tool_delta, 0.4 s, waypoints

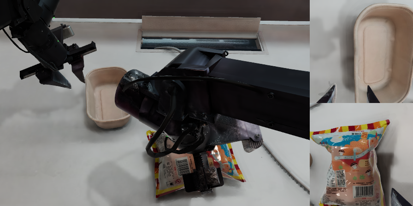R 80 469 327, 28 89 37, 15 34 -93, 88. L -182 502 531, 28 94 18, 94 -31 16, 31. Camera 599, 0 73 68, 100 0 0

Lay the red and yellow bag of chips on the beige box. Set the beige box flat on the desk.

R504503500499501500500 L495501497500498499499
